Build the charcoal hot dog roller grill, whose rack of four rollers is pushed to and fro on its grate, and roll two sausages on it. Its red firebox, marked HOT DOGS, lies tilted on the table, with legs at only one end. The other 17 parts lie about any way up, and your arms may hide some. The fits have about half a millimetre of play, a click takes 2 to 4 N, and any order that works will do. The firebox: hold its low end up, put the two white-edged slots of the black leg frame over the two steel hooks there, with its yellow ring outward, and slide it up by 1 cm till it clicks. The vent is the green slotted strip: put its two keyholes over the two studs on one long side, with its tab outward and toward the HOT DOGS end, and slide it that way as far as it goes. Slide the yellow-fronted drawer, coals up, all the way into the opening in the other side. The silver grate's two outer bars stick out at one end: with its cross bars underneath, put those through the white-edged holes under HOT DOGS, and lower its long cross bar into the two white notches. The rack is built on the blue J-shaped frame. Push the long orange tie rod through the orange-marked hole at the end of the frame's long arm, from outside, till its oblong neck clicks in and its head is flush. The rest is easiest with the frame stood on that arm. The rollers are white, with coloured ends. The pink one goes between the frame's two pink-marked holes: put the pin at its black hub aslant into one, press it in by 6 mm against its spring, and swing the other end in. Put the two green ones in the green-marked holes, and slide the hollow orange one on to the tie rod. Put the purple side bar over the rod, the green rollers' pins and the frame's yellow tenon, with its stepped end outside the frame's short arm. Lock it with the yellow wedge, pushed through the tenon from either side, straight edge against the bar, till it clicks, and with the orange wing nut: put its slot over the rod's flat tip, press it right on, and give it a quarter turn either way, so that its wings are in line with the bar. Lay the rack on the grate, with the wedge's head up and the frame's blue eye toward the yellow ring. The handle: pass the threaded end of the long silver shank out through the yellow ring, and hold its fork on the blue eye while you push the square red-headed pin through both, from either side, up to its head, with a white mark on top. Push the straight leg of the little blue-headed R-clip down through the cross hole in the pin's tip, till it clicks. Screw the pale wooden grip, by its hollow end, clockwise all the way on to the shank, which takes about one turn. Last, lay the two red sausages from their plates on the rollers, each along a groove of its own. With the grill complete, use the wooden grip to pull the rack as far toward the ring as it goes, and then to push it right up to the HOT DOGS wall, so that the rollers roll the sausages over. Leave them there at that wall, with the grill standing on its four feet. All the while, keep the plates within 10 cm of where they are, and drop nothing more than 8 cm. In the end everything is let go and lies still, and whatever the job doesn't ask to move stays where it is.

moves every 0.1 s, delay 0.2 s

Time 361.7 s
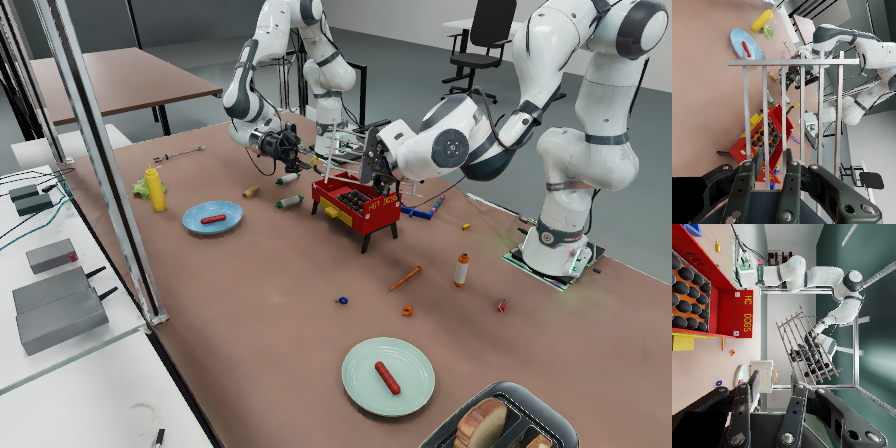C534 R481635541573500432499400500041e463549664 L523623496470550581516419556029e640536490

L469511525512498501490
L466511529514497501490
L464515532516496501490
L462517533516495500490
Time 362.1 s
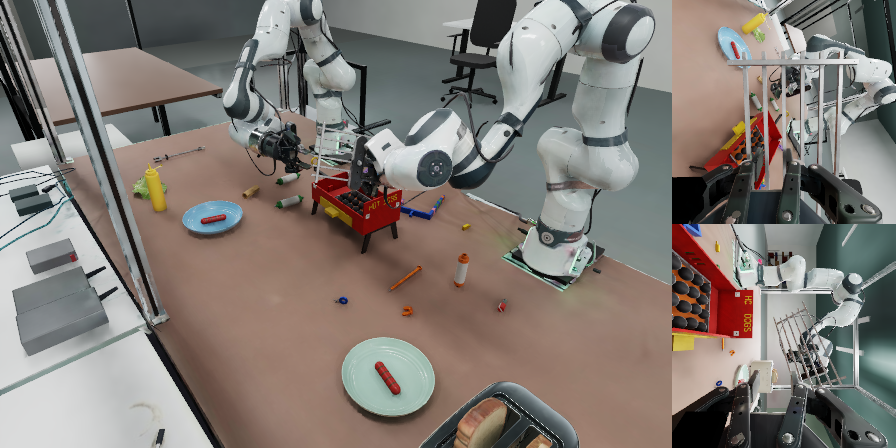C534 R481636541573500432499400500041e463549664 L517625505467540586514412546029e633538489

L463518530515495500490
L463520529515494499490
L462521529515493499490
L466520525513493499490
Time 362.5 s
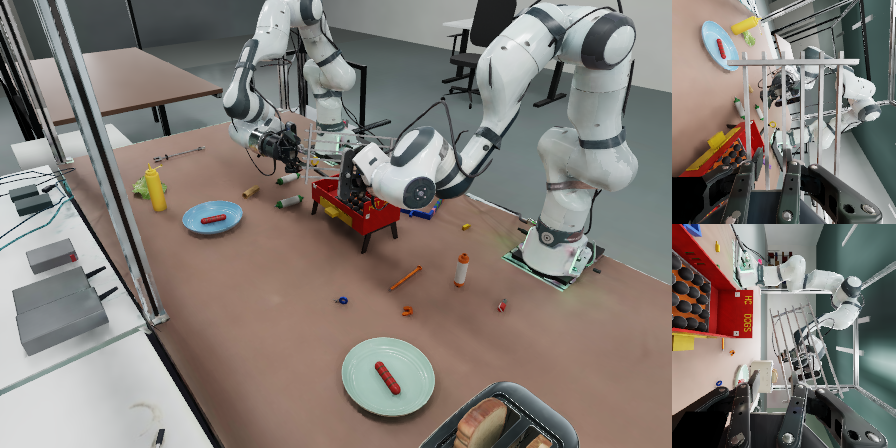C534 R481636541573500432499400500041e463549664 L509628516463525589510405530029e625541487

L468521524512493498490
L471520521511493498490
L473518518510494499490
L479514512507496500490
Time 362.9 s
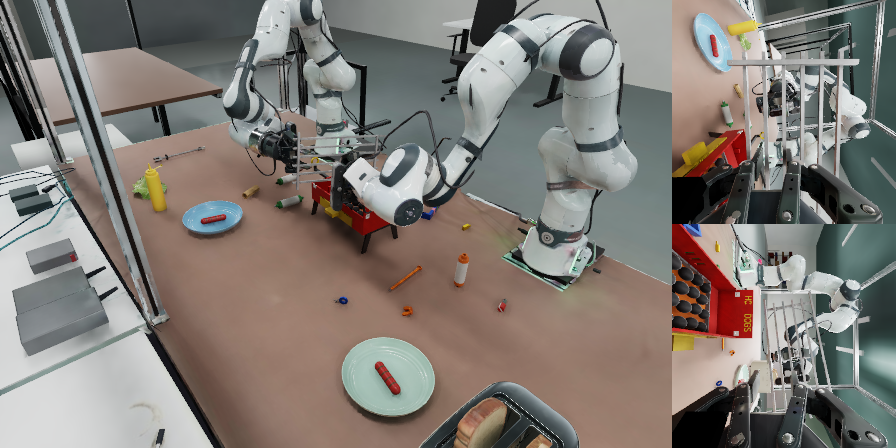C534 R481636541573500432499400500041e463549664 L501633524456512589505401516029e617546486

L481513509505496500490
L482511507505496500490
L483510507504496500490
L485510507503497500490
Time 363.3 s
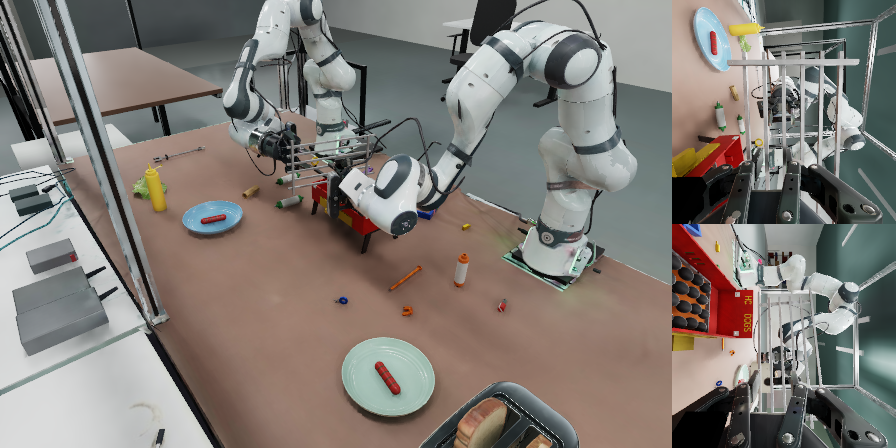C534 R481636541573500432499400500041e463549664 L497637529452506588501400507029e612549485

L486510507503497501490
L486509506502497501490
L486510506502497501490
L487510506502497500490
